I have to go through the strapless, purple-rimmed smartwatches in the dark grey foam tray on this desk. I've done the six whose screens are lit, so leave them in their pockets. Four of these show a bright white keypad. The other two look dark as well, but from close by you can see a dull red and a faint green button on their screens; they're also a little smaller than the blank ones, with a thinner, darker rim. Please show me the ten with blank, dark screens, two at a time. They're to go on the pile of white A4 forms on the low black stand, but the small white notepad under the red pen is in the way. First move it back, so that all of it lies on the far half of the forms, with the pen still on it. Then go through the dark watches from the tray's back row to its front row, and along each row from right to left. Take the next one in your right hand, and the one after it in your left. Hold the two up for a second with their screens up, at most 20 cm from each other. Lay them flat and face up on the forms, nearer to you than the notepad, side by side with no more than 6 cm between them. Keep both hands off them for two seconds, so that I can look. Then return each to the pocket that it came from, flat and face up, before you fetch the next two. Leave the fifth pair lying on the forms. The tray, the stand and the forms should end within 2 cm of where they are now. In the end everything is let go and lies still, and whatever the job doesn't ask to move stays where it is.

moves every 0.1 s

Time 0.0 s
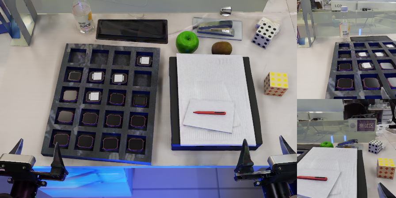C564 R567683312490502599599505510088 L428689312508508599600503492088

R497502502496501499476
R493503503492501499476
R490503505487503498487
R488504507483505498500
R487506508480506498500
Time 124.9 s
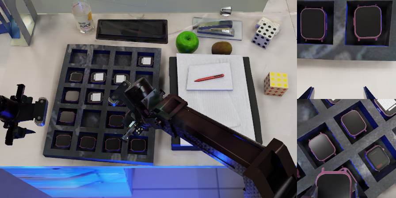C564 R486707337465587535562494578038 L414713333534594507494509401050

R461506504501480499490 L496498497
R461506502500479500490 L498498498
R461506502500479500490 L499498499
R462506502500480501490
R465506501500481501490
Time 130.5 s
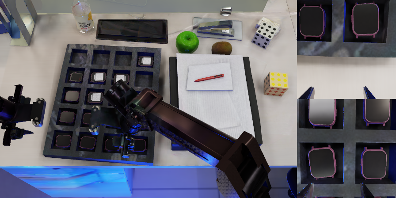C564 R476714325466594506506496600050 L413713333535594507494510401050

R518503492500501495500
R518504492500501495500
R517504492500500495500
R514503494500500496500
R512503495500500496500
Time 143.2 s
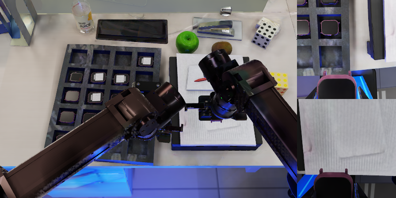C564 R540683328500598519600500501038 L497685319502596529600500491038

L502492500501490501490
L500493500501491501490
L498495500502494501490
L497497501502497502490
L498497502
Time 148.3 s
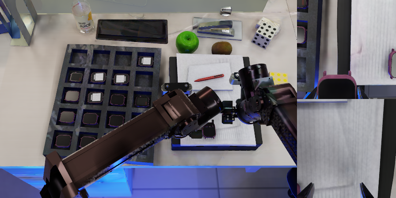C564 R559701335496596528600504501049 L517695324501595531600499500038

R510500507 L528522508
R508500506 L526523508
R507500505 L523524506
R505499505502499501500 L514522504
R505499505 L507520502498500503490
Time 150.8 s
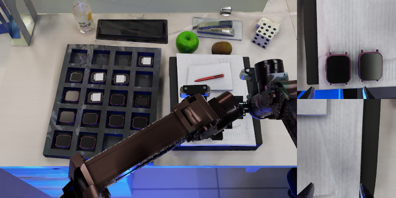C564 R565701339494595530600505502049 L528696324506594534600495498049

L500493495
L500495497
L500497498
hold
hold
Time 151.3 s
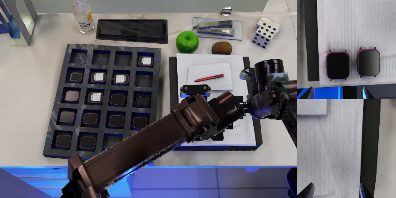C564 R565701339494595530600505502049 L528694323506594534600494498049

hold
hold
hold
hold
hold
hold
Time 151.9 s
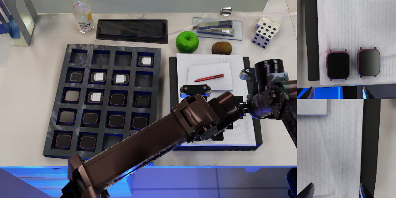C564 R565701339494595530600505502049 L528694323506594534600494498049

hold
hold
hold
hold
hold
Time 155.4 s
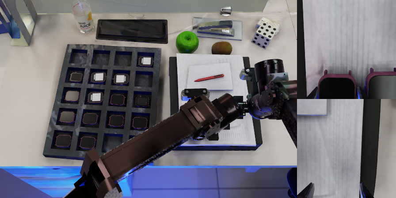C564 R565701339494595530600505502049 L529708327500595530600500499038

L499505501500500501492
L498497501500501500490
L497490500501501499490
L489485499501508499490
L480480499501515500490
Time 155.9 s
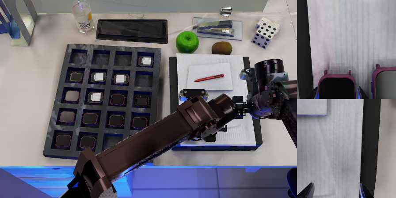C564 R565701339494595530600505502049 L525708326500596529600502493038

R493500496 L478481500502520499490
R487499493 L481486500503522498490
R477498487 L482491499502524498490
R472498484 L482492499502524499490
R472498483 L481492499503524498490
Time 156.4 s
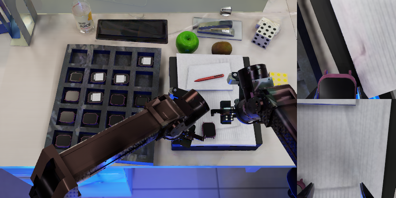C564 R555700334493595530600506504049 L513706325508596527592503460038

R476498484 L481492500503524498490
R481499486 L482492500503524498490
R484499488 L481494499503524498490
R488499491 L481496498503524498490
R490499492 L482498499503524498490
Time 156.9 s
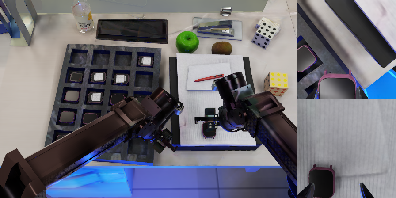C564 R545699329493595530600506504049 L500706324517596524572505431038

R493500493 L482500499504524498490
R494500494 L481502499504524498490
R495500495 L481502499504525498490
R496500495 L482502499504525498490
R497499495 L482502498503525498490
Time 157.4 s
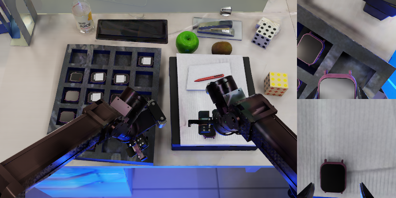C564 R542699327493595530600506503049 L488711323523596518543507410038

R497499496 L482503498503525497490
R497499496 L482503498503524497490
R497499497 L484502498503523496490
R498499498 L492499499503517496490
L494499499503514496490
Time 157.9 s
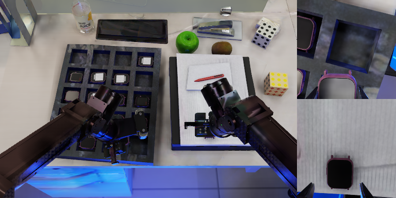C564 R539699326494595529600506503049 L478714321529595511514507401038

R502499499 L495499499502513496490
R502500500 L494498500502512497490
R502500500 L497497499502510497490
L498498497501509497490
L500497498500506497490
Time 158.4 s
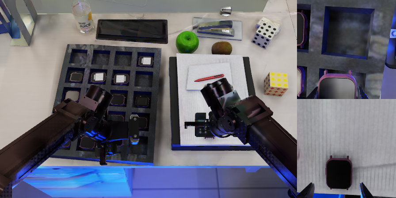C564 R540699326495595530600505502049 L474716321531595509500509400038

L500496498500505497490
L499497498500506497490
L498498498500507497490
L499498497500506497490
L502497497500504497490
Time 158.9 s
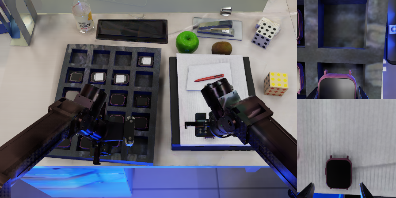C564 R540699326495595530600505502049 L472716321532595506493509401038

L504496498500502497490
L505496498
L504496499
L505495499
L504496500
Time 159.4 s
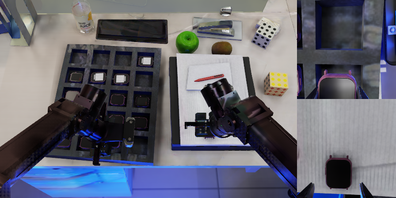C564 R540699326495595530600505502049 L472716321534594506492509401038

L502497500
L501498500
hold
hold
hold
R501503500 L498502501499500501490
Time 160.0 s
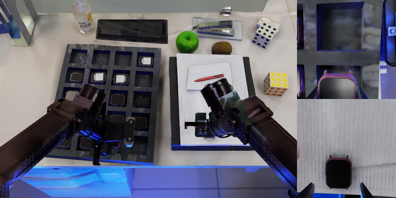C564 R540699326495595530600505502049 L473715321535594506492509401038

R501507501499499499500 L496505501497500502490
R500512503497499498500 L495509500496500502490
R500516505495500497500 L495512499495500502490
R500516505495500497500 L497513499495500502490
R500514505496500498500 L498515499495500503490
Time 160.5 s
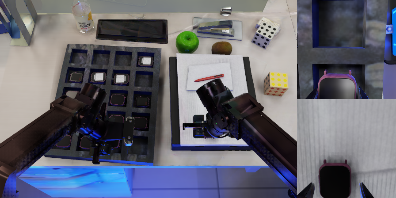C564 R540705326498597523600501502049 L471720321532595501492504400038

R500512505497500498500 L499513498495500502490
R500510505497500499500 L499512499496500502490
R500506505 L499508499497500502514
R500504503499500500500 L499506499
R499502503 L499504499
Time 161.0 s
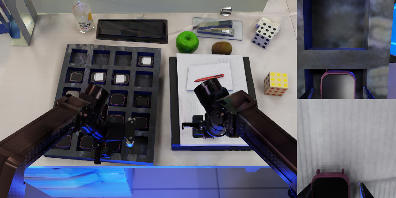C564 R541709327501598519600499501049 L471723321531595497492500400050

R498501502 L499504499499500501493
R498500502500499500481 L498503500499500501492
R499500502500499500481 L498503500499500501495
R500500502500499500489 L499502499
R500500501500499500492 L499502499
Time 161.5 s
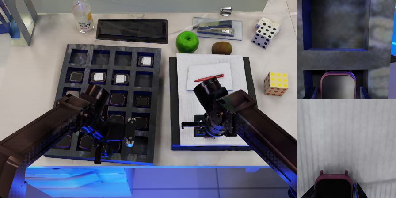C564 R540709327500598519600499501038 L471724321531595497491499400043

R499500501500500500492 L499502499
R499500501500500500492 L499501499
R499493501502500501490 L499494499502500500500
R499486501505499503490 L499487500504500499500
R491479499505493502490 L494477501507500498500
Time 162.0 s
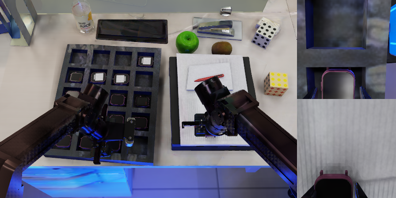C564 R540706328499597522600501503038 L471721321532595499491502400043

R482477498503486501490 L489473500508500498500
R476486495501480500490 L476480500506499499508
R475494494500478499490 L467490500503499501508
R475500494499477499490 L465497499502500502500
R474501495500477499490 L469498499502501502500
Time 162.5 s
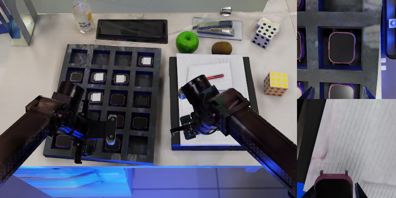C564 R529702326492597523594500533038 L459714321532595507493510401050

R474501495500477499490 L474498500
R473500496501477499490 L478498500501500501500
R473500496501477500490 L483499498
R473500496501477500490 L486499498501500501500
R472500496501477500490 L489499499
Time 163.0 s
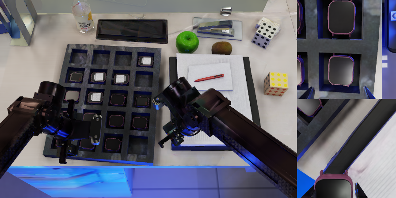C564 R517702325486597520577498564038 L450713322530595508493511401050

R472499496501477500490 L490499499
R473500495501477501490 L491499499
R474501495501477501490 L492499499
R473505495501477501490 L493499499501500500500
R471507495501477501490 L494499499
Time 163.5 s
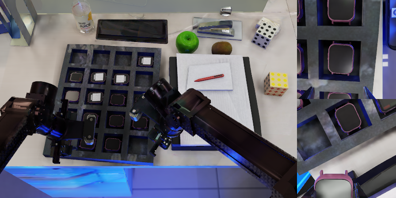C564 R504704323480597515549497587038 L446713322530595509494511401050

R472513495501477500490 L494499499
R474515495501479500490 L494499500
R482511496500485501490 L496499499
R485508497500487502490
R486508498500489502490
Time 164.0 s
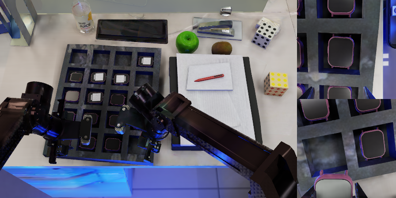C564 R496710322477597510525496597038 L443713322529595509493512401050

R486509498500490502490
R488507497500491502490
R489504497500492502490
R491502497500494501490
R491503497500495501490
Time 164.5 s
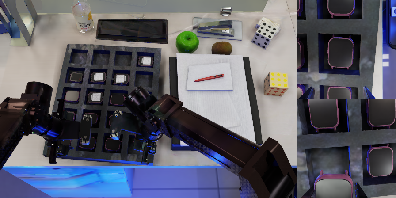C564 R492714321476597508514495599038 L444713322530595510493512401050

R492504497499495502490
R492504498499494502490
R493502498499495502490
R495500498500497501490
R497498497
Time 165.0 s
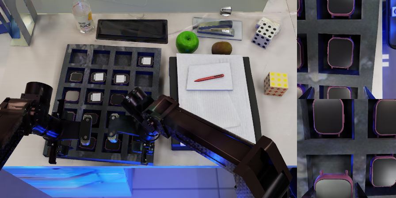C564 R490716321475597507508495600038 L444713322530595510494512401050

R497498498
R498499499
R498498499
R498499498
R499499498
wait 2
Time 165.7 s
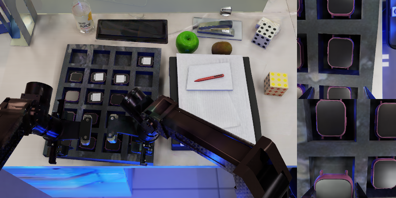C564 R489716321475596506508496600038 L444713322530595510494512401050

hold
R499503498499500500490 L493500500
R498506496498500499490 L486500500
R497511496497501498490 L474500500
R498515497497501497490 L467500499
R500516499497501497490 L463500499
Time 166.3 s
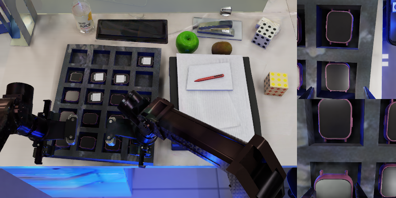C564 R488720319477597503507498600038 L433713321530595510495512401050

R500515500497501497490 L465500500
R500513500498501497490 L468500500
R500511500498501497490 L471500499
R501508500498501498514 L477501499
R501506500 L481501499
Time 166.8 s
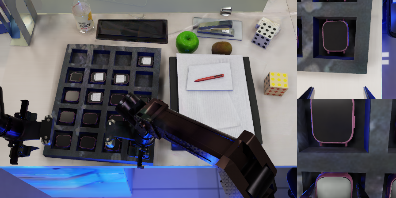C564 R488724320479598501507500600044 L418713321530595510495512401050

R502504500 L485500500
R502503499499500499495 L486500500
R501502499499500499495 L489501500
R501501499 L491501500
R502494499500501500500 L493500500
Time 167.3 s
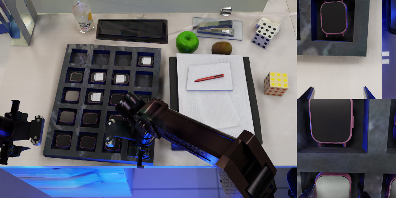C564 R488724320479598501507501600043 L412713321530595510494513401050

R502487499501501501500 L493500500
R497478499503501503500 L494501500
R492473500503500505500 L494501500
R479482501502500504507 L494500500
R469490502500500504507 L494500500
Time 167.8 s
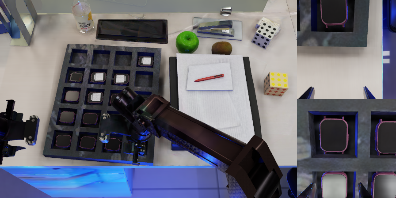C564 R482714321472596506506496600048 L409713321530595510494513401050

R464500501499500503505 L496501500
R466504500498501502500
R465504502499501502500
R466503502499501502500
R479503500
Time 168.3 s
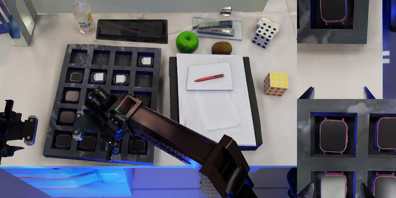C564 R465715322467594505506496600051 L408713321530595510494513401050

R484503500498501500500
R483502501498501501500
R482503501
R486503499499500500500
R489502499
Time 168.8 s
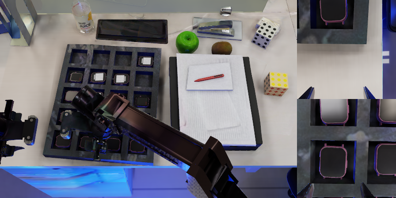C564 R456715323465594504505497600051 L408713321530595510494512401050

R491502500499501500500
R493503500
R494503500
R494502499499501500500
R494502499
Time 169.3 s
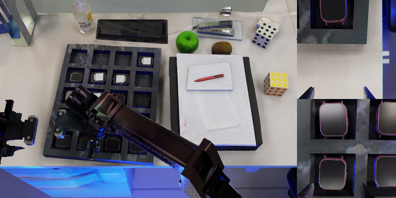C564 R452716323464593504506497600051 L408713321530595510494512401050

R494502499
R498503499
R501503499
R501502500
R501502500
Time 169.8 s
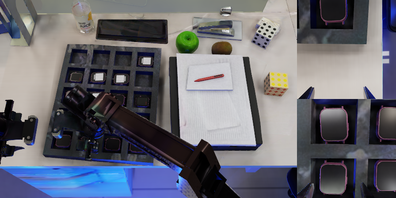C564 R451716323464593504506498600051 L408713321530595510494512401050

R501502500
R501503500
R501502500
hold
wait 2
R499504499500501500493
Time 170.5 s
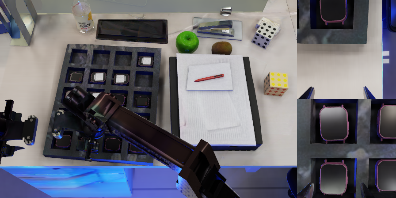C564 R451716323465594504507498600049 L408713321530595510494512401050

R498507498499502500493
R497511498499502499500
R497514499499502498500
R498515499
R500512500500500498500
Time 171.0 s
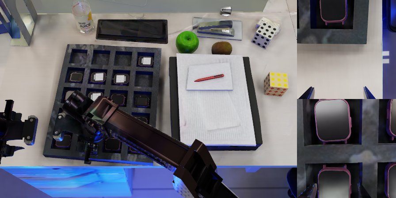C564 R451722322467594502509501600044 L408713321530595510494512401050

R499507501
R499505501
R499502501501500500495
R499502501501500500495
R499506501500500499500
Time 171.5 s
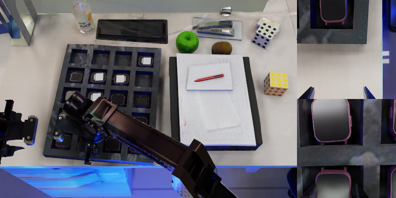C564 R451724322468595502509501600040 L408713321530595510494512401050

R500510501
R501509500
R500503501
R500503501500500499490
R500503501500500499490
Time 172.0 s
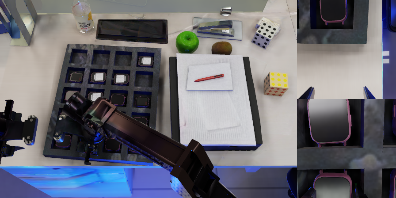C564 R451725322469595501509502600039 L408713321530595510494512401050

R501503500500500499492
R500503500500500499492
R500503500501500500492
R500496500
R500489500502500501490
